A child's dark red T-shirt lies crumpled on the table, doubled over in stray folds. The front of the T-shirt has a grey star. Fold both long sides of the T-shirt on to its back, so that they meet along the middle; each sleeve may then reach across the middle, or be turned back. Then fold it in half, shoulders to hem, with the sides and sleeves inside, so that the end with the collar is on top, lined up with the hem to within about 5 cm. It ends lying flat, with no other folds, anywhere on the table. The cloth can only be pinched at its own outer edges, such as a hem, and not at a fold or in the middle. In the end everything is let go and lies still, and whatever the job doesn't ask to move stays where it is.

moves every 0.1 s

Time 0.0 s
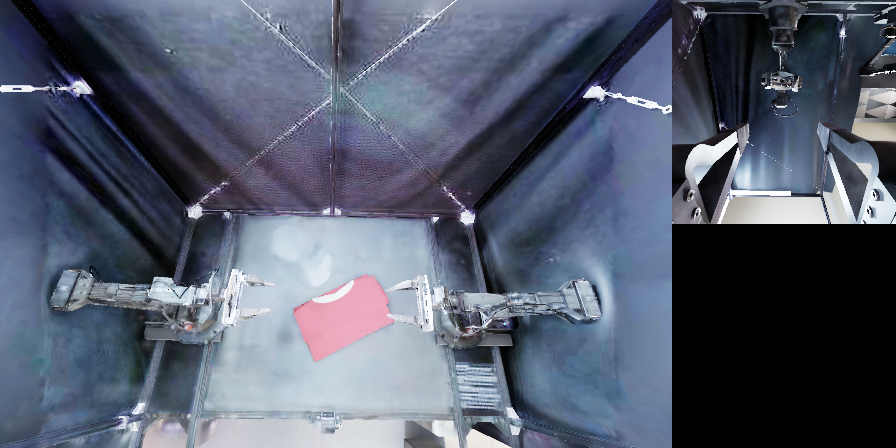C564 R540712292400500501499502400062 L461709295600497499501508600063

R499509507503502494500 L503510501498499507500
R499520513507504488500 L505520501495499513500
R497535526512507478493 L511536502491498525492
R495546537516510470493 L516549502487497534492
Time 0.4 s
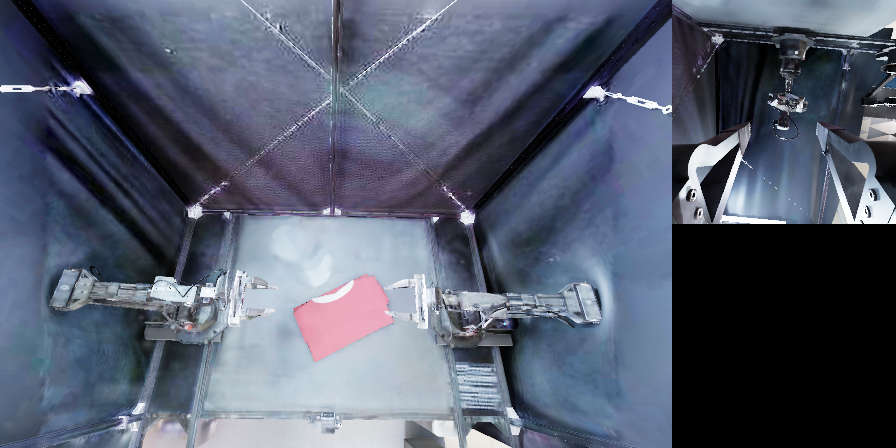C564 R540722297402519507495513401058 L462720295598519500497515599058

R494552543516508464491 L518557504485494540490
R494555544515506461494 L518560506485491541494
R496549539505503466491 L516557506492488539491
R496533528498500477493 L512535506499490526494
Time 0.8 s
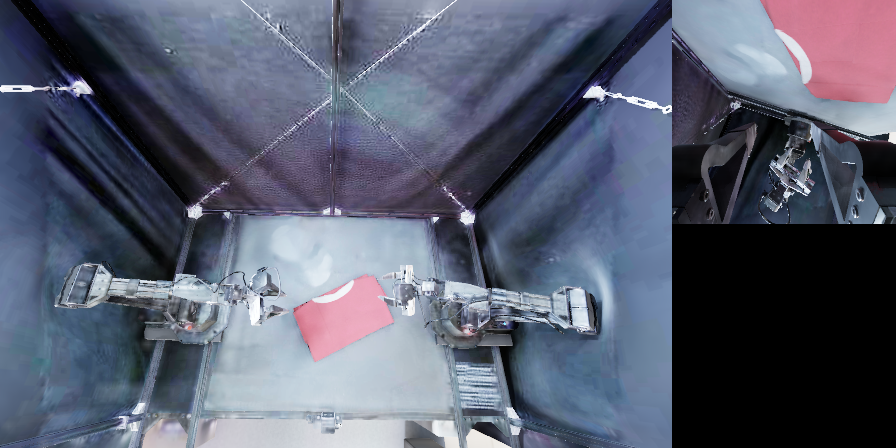C564 R539741310419555518501532405049 L467739296580560502476528593048

R494535530492498477500 L513537505505488527500
R493543534488495473494 L516545505510482532494
R493551539484493470494 L518554506515478538494
R494548533488495476495 L516551505513483530494
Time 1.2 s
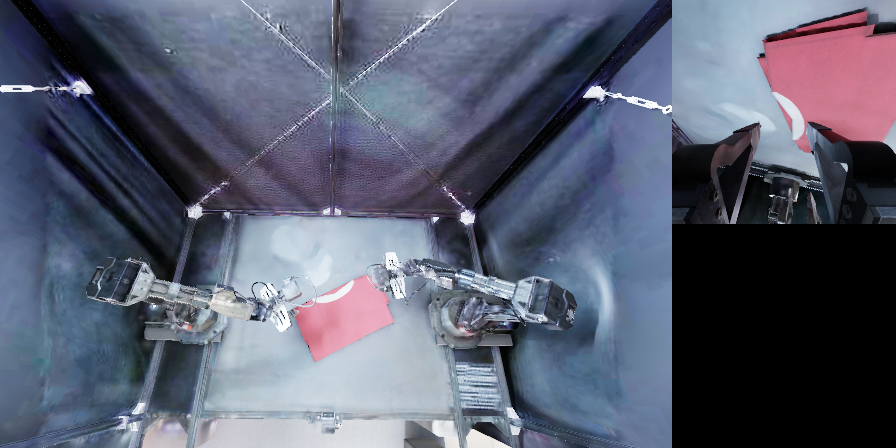C564 R539759321443582505518518403041 L470757298546586522448506585040

R495545525494497483500 L513547505509488521500
R495539513499498491500 L510539503504494509500
R496536507500499497500 L507535501502498502500
R495525504 L506524499
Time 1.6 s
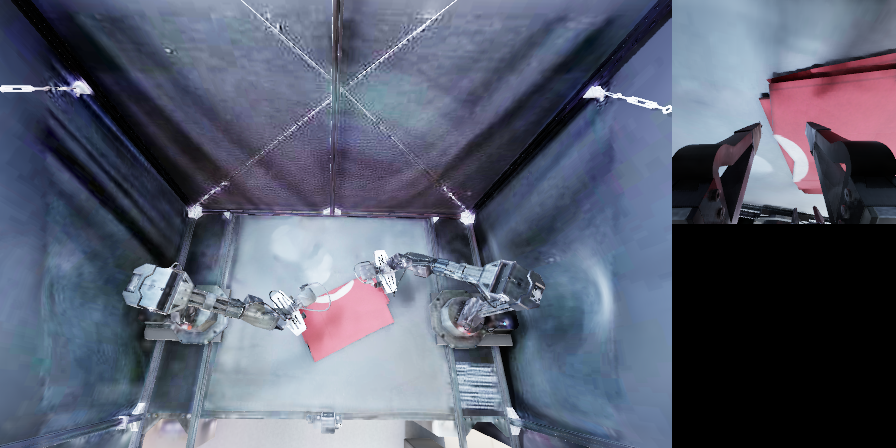C564 R538776327457590498523510403039 L473776299525591532439489579038

R498519501 L502517500
R500515500 L501513500
R501514499 L501511500
R501507500 L501505500
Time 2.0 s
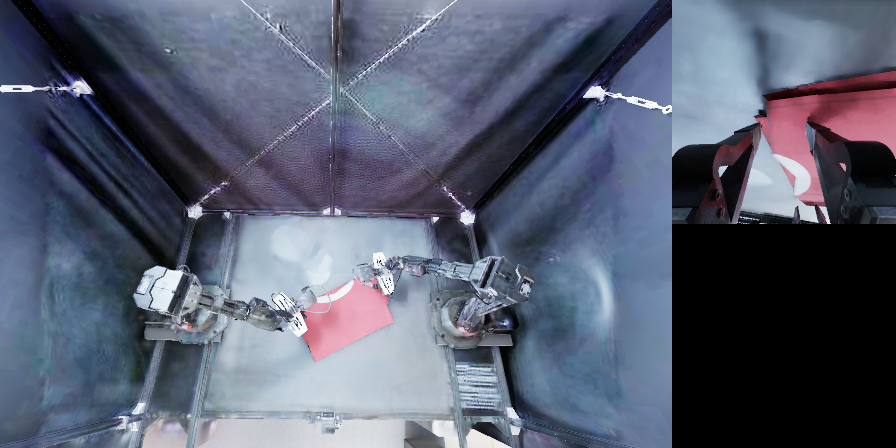C564 R537782327456590499523510403039 L474782299526591532439489579038

hold
R502501499 L501497500
R503501498 L501497500
R503501498 L500497500
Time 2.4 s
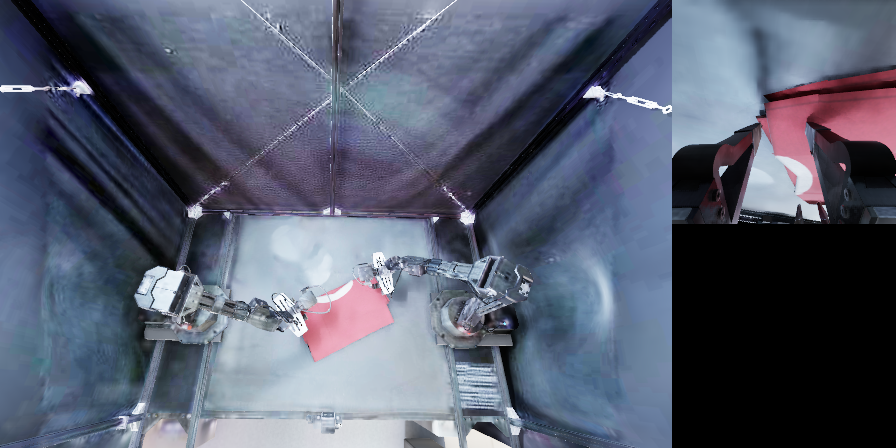C564 R537782328455589499522510403039 L474782299526591533440489579038

R503500499 L500497501
R502500499 L500497500
R502500499 L500497500
L500497500
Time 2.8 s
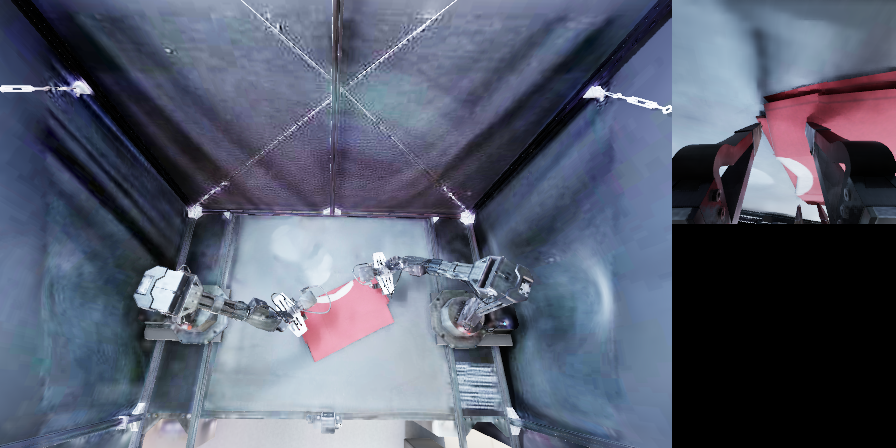C564 R537782328455589499522510403039 L474782299526591533440489579038

L501497500
L501498499
hold
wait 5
R499500500500500500462 L501500501500500500462
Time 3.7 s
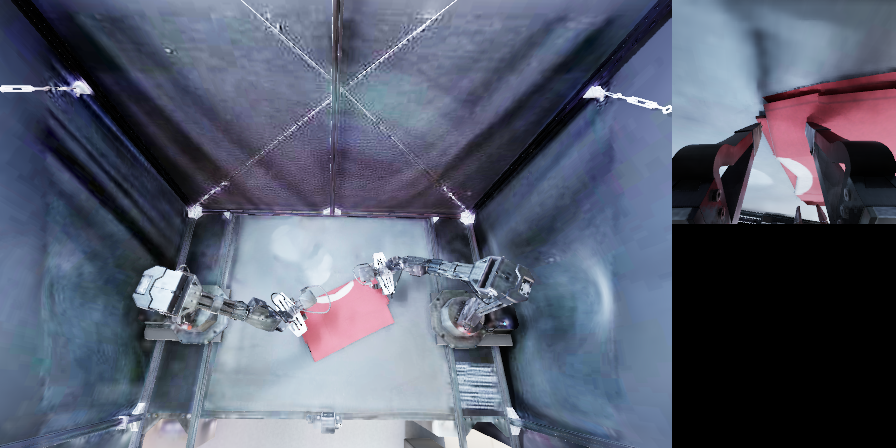C564 R538782327455590499522510403032 L474782299527591533440489579030

R499500500500500500462 L500500501500500500462
R500501500500500500476 L500500500500500501477
R499501500500500500490 L500500500500500501490
R499501500500500500490 L501500500500500500490
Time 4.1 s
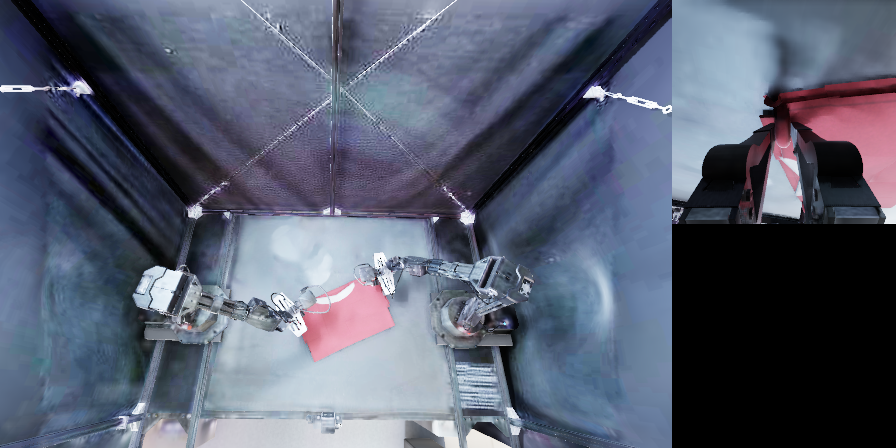C564 R538783327456590499522510403011 L473782299527591533439489579011

R499500501500500500490 L502500499500500500490
hold
hold
R498499501
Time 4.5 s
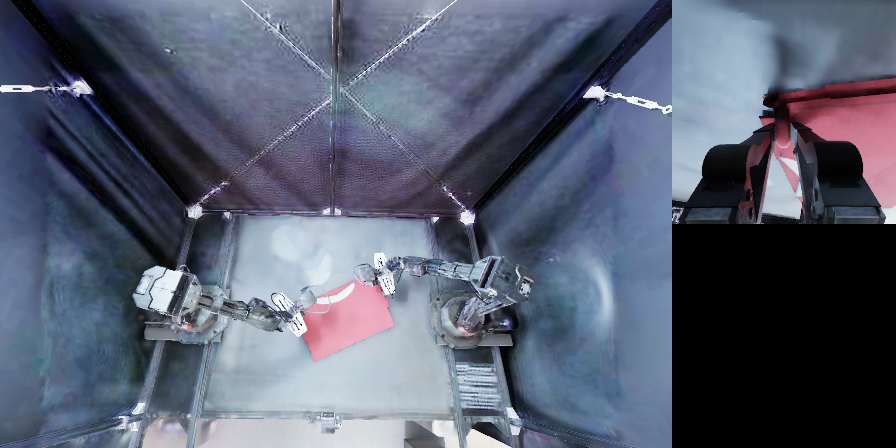C564 R538783327456590499522509403011 L474782299527591533439489579011

R498499501
hold
hold
hold
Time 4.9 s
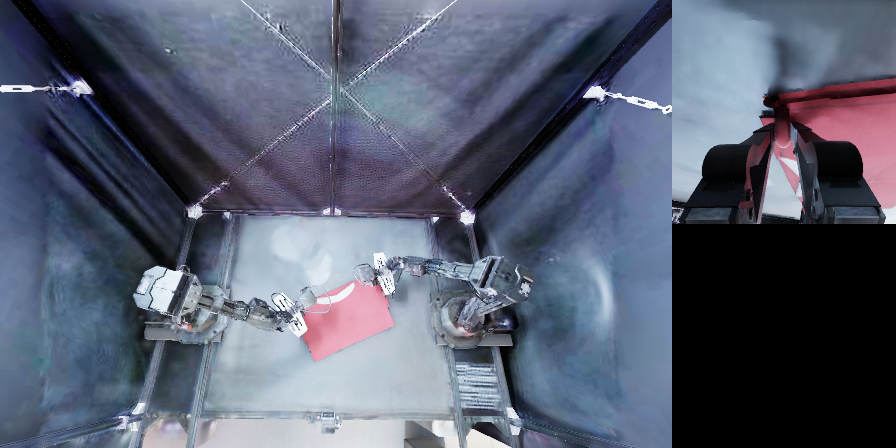C564 R538783327456590499522509403011 L474782299527591533439489579011

hold
hold
hold
hold
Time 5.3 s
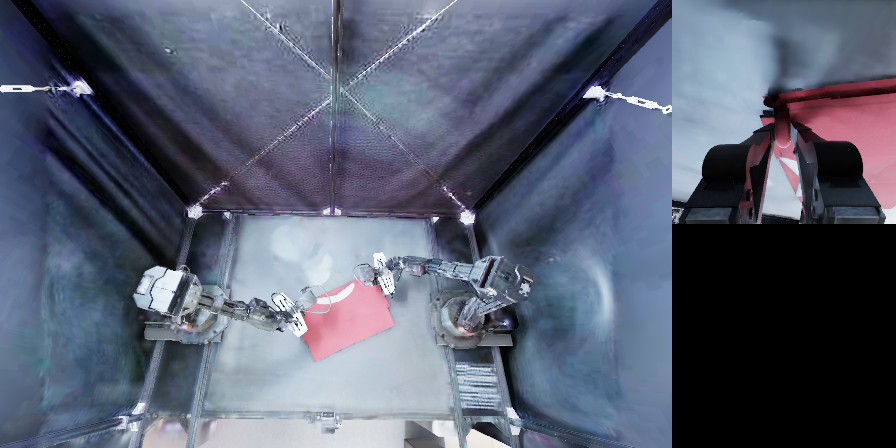C564 R538783327456590499523510403011 L474782299526591533439489579011

hold
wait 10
R500490497501500501490 L500489498501501500490
R500479495503501502490 L499479496503501501490
R500458486505502503490 L498458490504502501490
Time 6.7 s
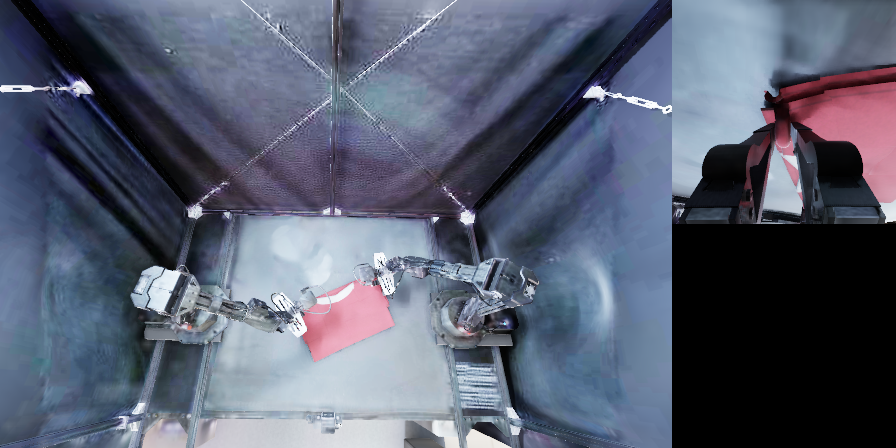C564 R537780327456590500521510403011 L473780299525591534440487579011

R501443478507502503490 L498441484506503501490
R502437464506501502490 L496435475504505500490
R502437457504500502490 L495435468501507499490
R500438450501500502490 L494438462498509497490
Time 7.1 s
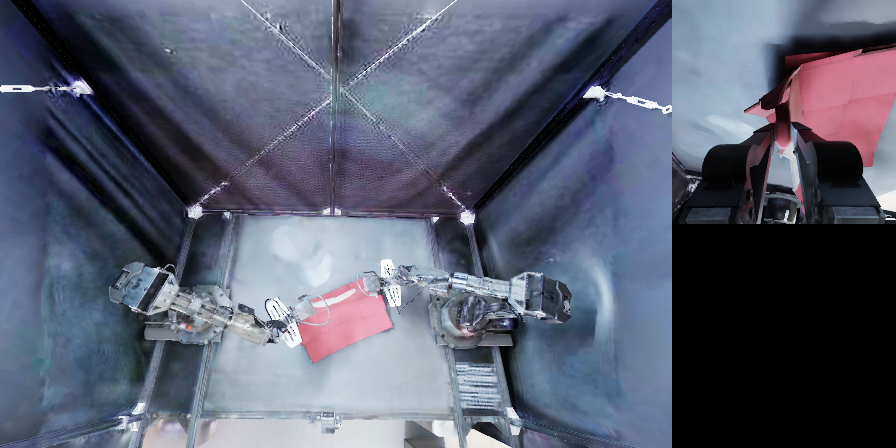C564 R538758312454589505515514402011 L472757289527589537447482583011

R499439447499501502490 L495440459496511496490
R499441445497502502490 L494442459496512495490
R498441445496502503490 L494443459495511494490
R497441445495502503490 L494443458494511494490
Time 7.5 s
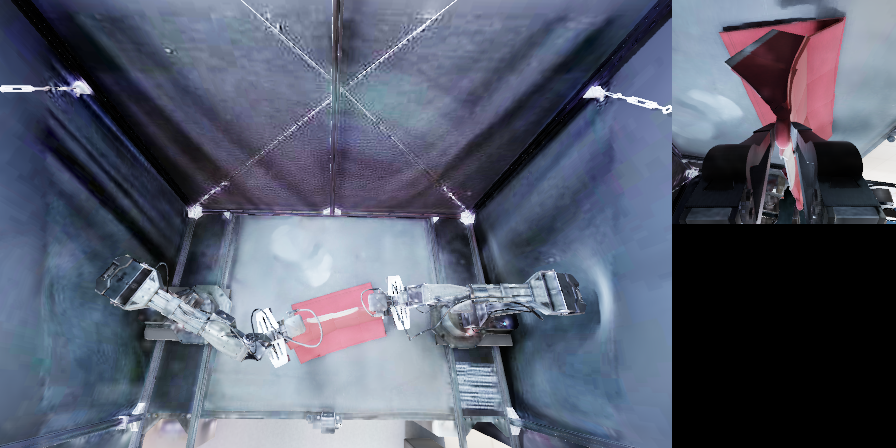C564 R538738292453588502511508401011 L469737275536589528459488590011

R497441444495502502490 L495442458493512495490
R496441444494502503490 L495442458492512495490
R496442443493502503490 L495443458491511494490
R496442443492503503490 L495443459490511494490
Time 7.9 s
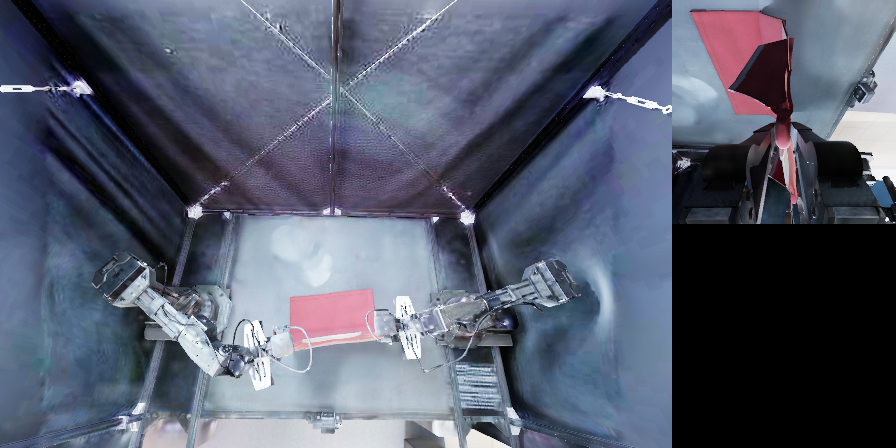C564 R537718271452587496507499400011 L467718260544589514472499596010

R495442443491503503490 L496443458490512494490
R495442443490503503490 L496442458489512495490
R495443443490503503490 L495444458489512495490
R495441445490503503490 L497443459488511496490
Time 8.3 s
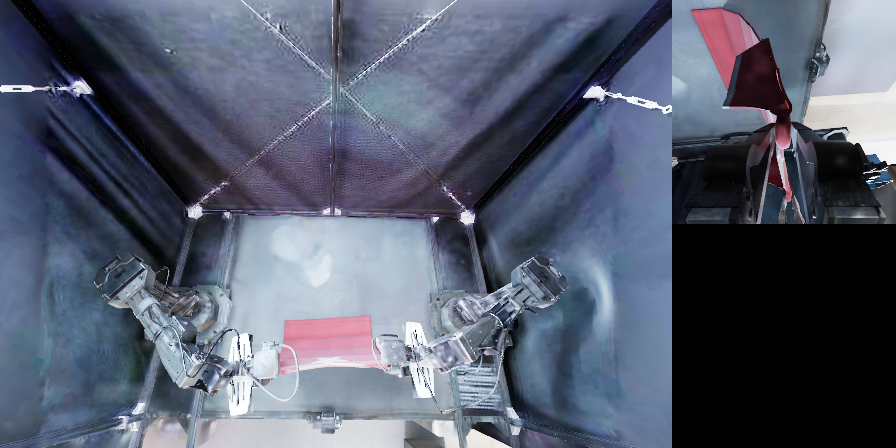C564 R536699249450585487502486401011 L465697246550587495486513598010

R495438447490503504490 L497441461488511496490
R495435456491502504490 L497438467490509497490
R496433464492502504490 L498436473491507497490
R496446477494502503490 L498449480494505498490
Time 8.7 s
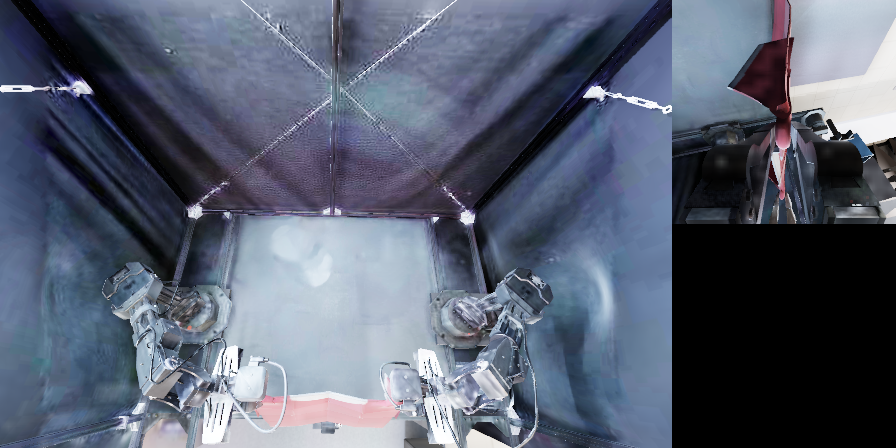C564 R535678233447582479500475403011 L465676235551584480497525597010

R497459486496502502490 L499463486495504498490
R497477495498502502490 L499480492497503499490
R498488499 L500491496
R499494502 L501496499
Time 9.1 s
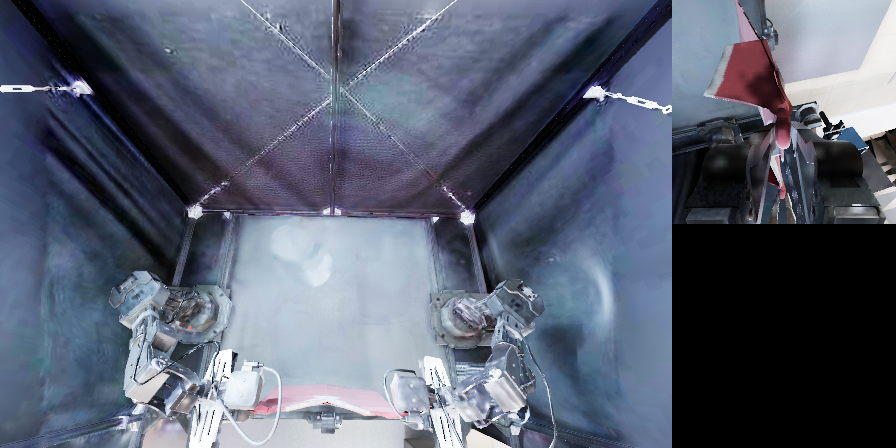C564 R535671230447582478499473404011 L464669232551583476500528596010

R498495502 L501498499
R499495502
R499496503
R499497502
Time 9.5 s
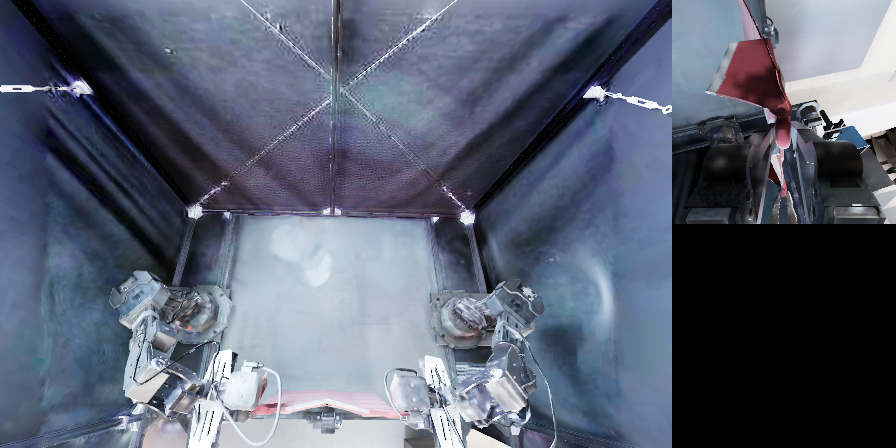C564 R534670230446581478499473404011 L464669232551583476501528596010

R499497501
R500498501
R500498501
hold
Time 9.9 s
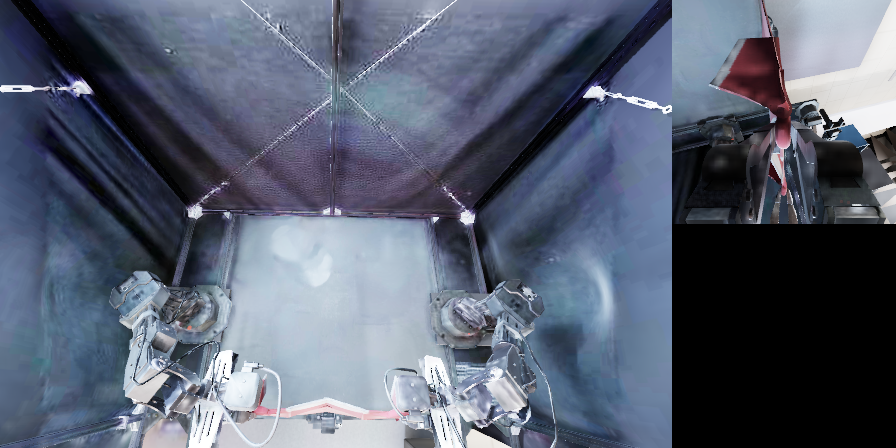C564 R534670230445581478499473404011 L464669232551582476501528596010

hold
hold
hold
hold
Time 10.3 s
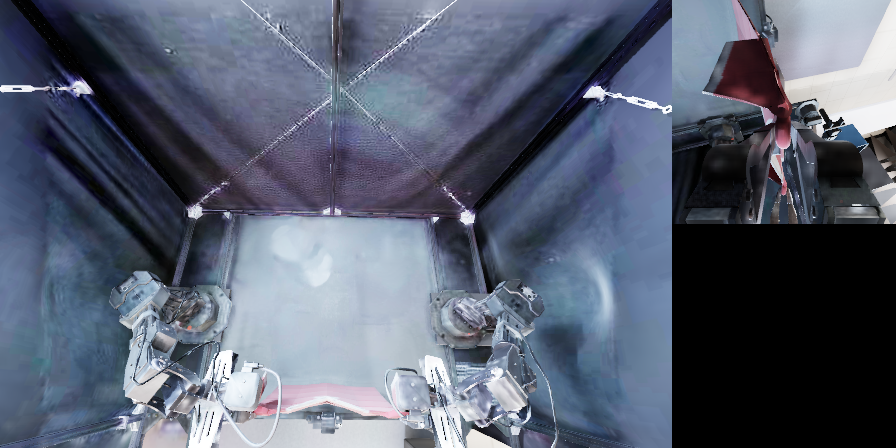C564 R534670230445581478499473404011 L464669232551582476501528596010

hold
hold
hold
hold
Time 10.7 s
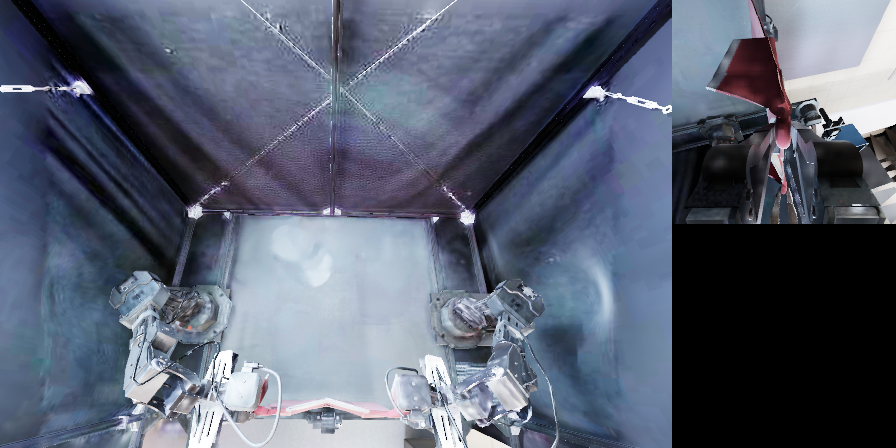C564 R534670230445581478499473404011 L464669232551582476501528596010

hold
hold
hold
hold
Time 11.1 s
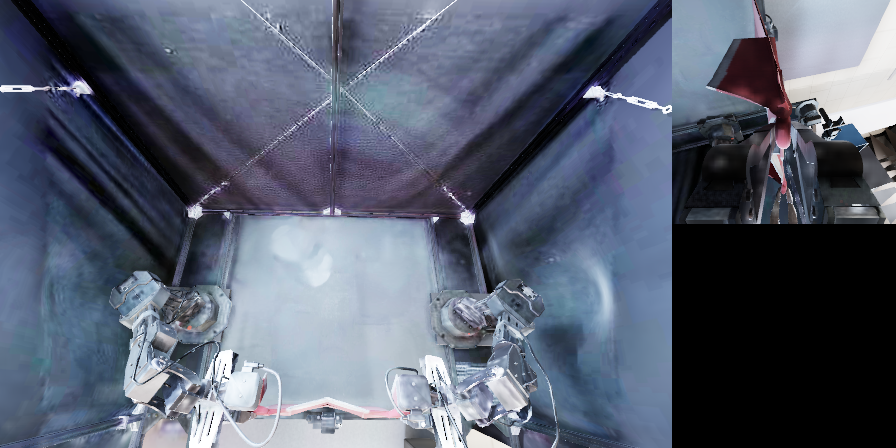C564 R534670230445581478499473404011 L464669232551582476501528596010

hold
hold
hold
hold
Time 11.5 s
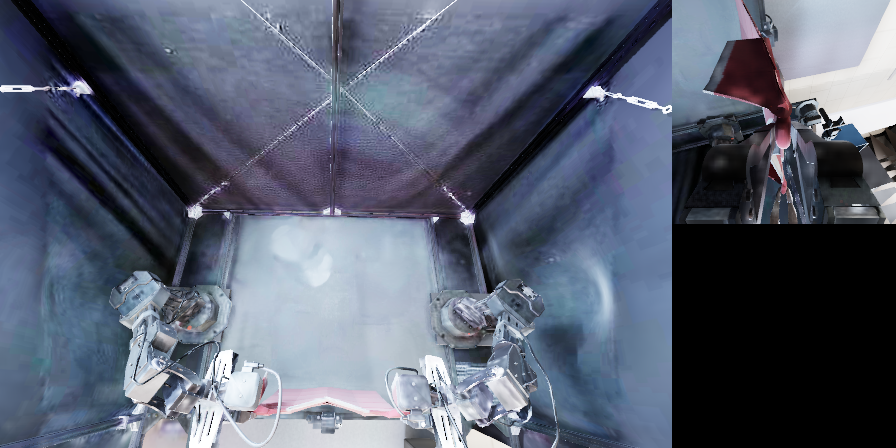C564 R534670230445581478499473404011 L464669232551582476501528596010

hold
hold
hold
hold
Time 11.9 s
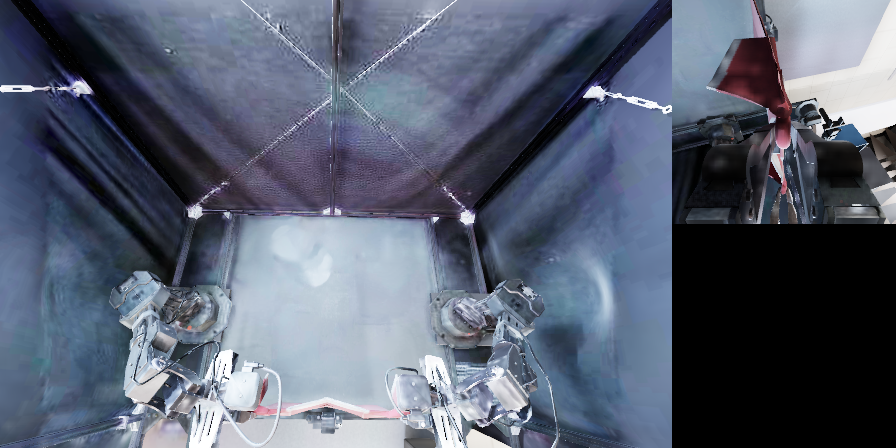C564 R534670230445581478499473404011 L464669232551582476501528596010

hold
hold
hold
hold
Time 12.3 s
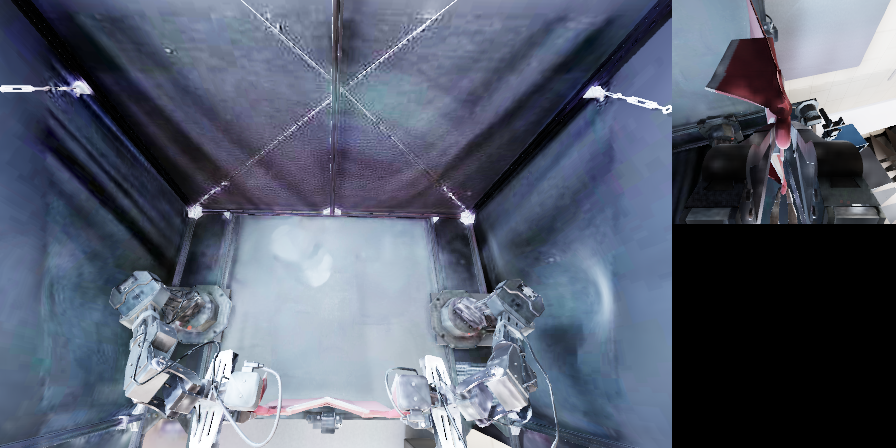C564 R534670230445581478499473404011 L464669232551582476501528596010

hold
hold
hold
hold
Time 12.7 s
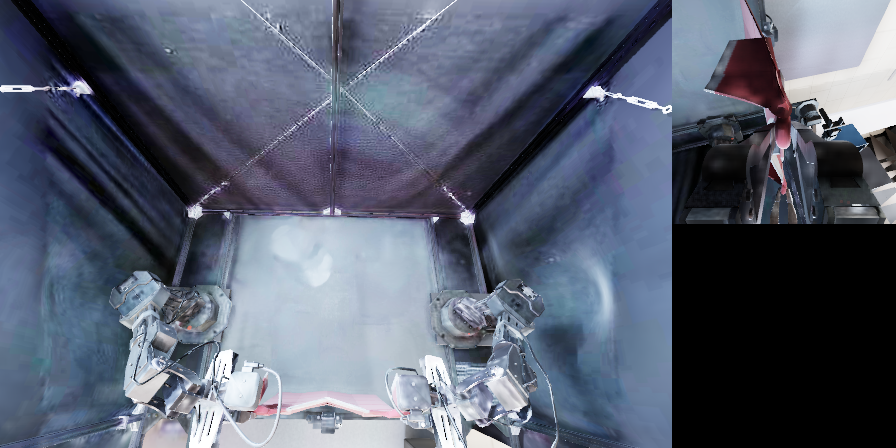C564 R534670230445581478499473404011 L464669232551582476501528596010

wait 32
R500504508 L500504508
R500508517 L500508517
R499513532 L500514532
R499520543 L499517543
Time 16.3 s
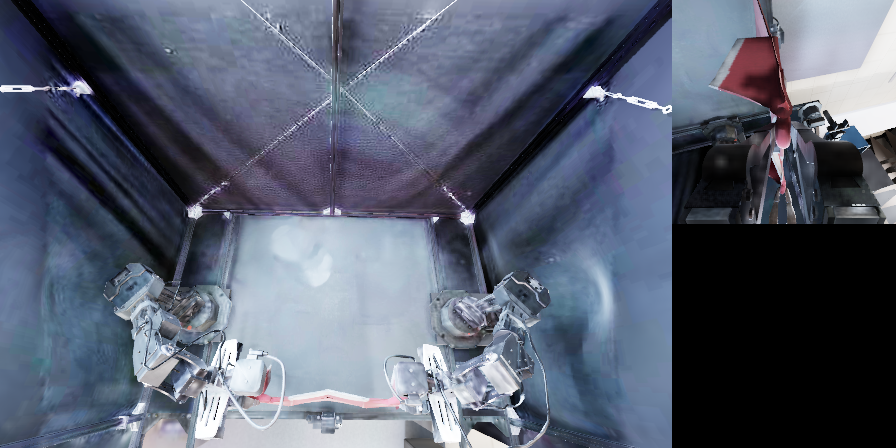C564 R535673237446581478500473404011 L465673239551583476501527596010

R499525541497500500490 L499523542497499500491
R499529535494500500490 L499527536494499500491
R499529523492500500490 L499528524492499500491
R498529516491501499490 L500529516491499500491
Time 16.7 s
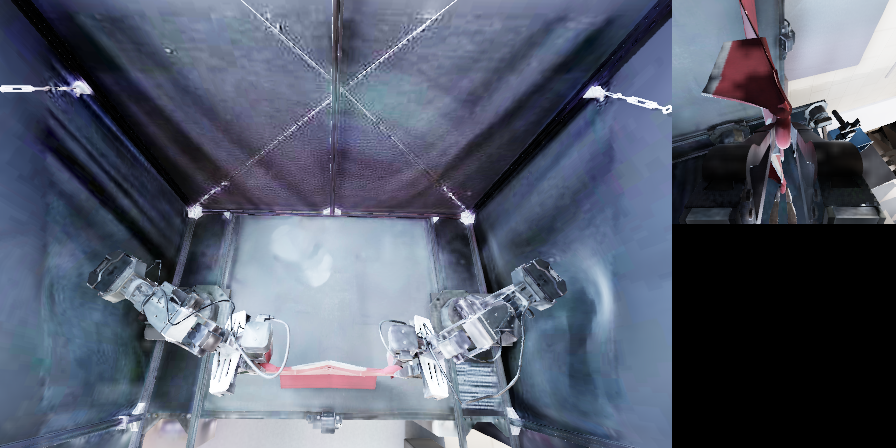C564 R535682249445579472499467406011 L465682251552581471500534594010

R498529513491500499490 L499528512491500500491
R497528514491500500490 L499527513490500500491
R498525525491500500490 L500524524491500500490
R498522534491500499490 L501522534492500500490
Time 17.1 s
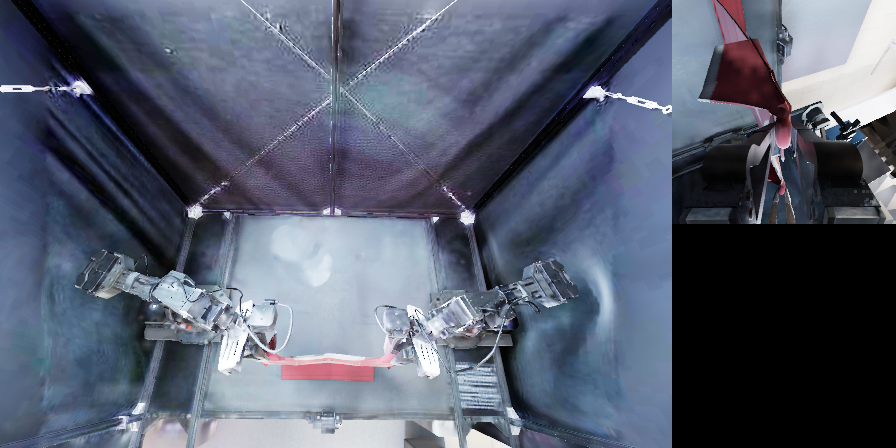C564 R536691256445576464501458409011 L464691258552577463502543590010

R497519549493502499490 L501519548493499501490
R497516558493502499490 L501516557493499501490
R498517563493501499490 L500517562492498501490
R499518564491501499490 L500518563491499501491
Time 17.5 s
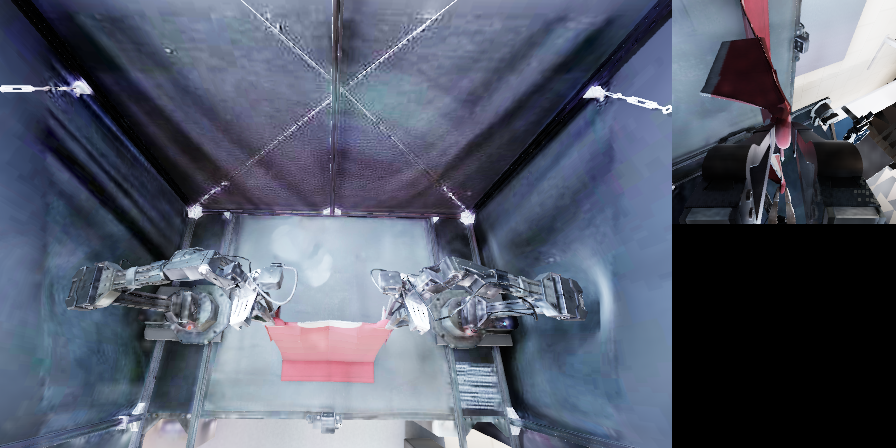C564 R536697278445573460501452412011 L465696280552574458502548588010

R499523562489501499490 L500523561489499502491
R498529560487501498490 L500528557488500502491
R501535558487501498490 L505535556488499502491
R505539557488501499490 L509538554488500501491
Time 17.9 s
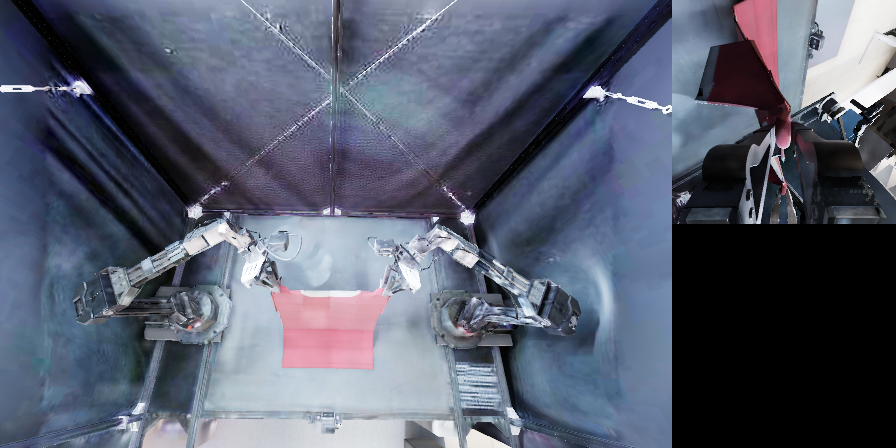C564 R537707300445569453500443418011 L466707302552570451501557582010

R509543558492501499490 L513543555492500501491
R512546559494501499490 L514546555495500501491
R513549557496501499490 L516548554496498502491
R515551556496502498490 L518549554497497502491
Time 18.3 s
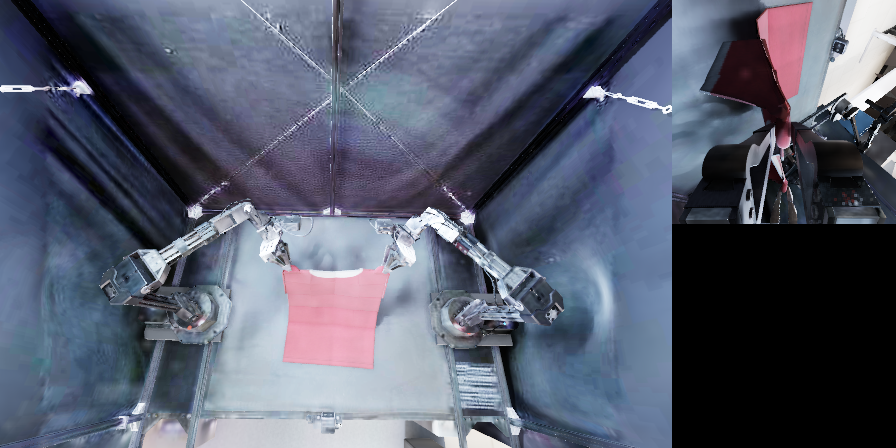C564 R542724320445568451499441419011 L470724322550569448499561579010

R516554551501503497490 L519549551503497501491
R517556549506504497490 L520550548508497501491
R517559547515504496490 L521553545517497502491
R518560546521504495490 L521555545523497503491
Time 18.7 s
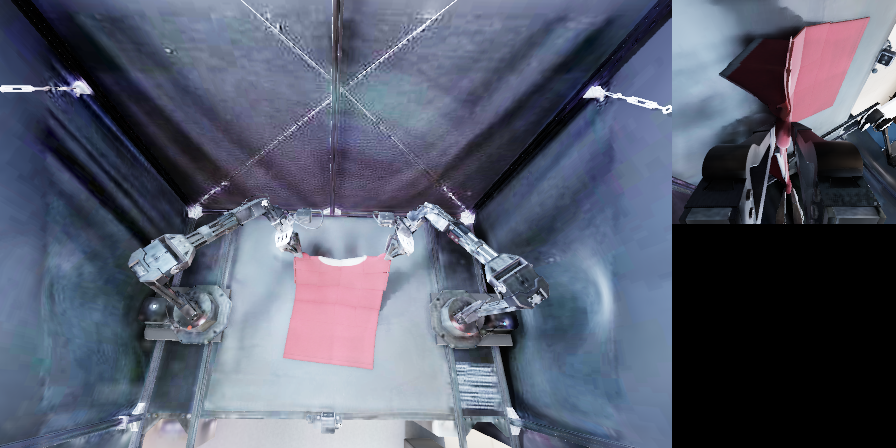C564 R548743338447576463494453412011 L476744340550577460493549587009

R514559542523504495490 L518552540526497504491
R510557538523505495490 L514550535526497504491
R498550532520505495490 L501544527522498504491
R488544527517504495490 L490540522519498504491
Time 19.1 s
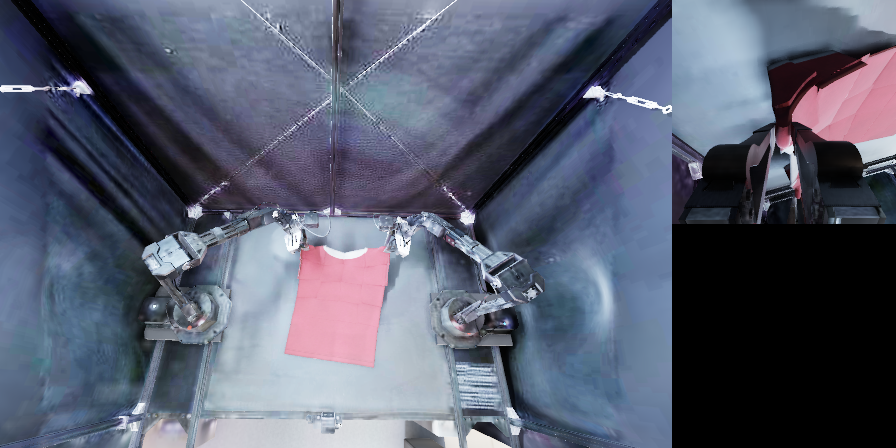C564 R550762352451586490486481403011 L479762353547588488488520597009

R476540520514502495490 L480536519516498504491
R471537519514502495490 L474534518515498504491
R473536520510502496490 L473532520511498504491
R479539522506502495490 L474529524508497503491
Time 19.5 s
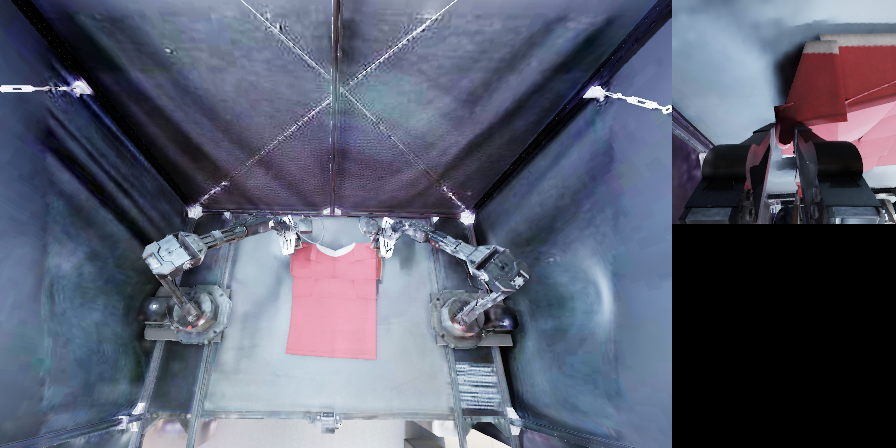C564 R540772360453588507484499401011 L471774361542590504486502599009

R489539521501503495490 L480527522504496502491
R491533520499503496490 L485525520501496502491
R491518518 L492518513499497501491
R493511514 L496512509
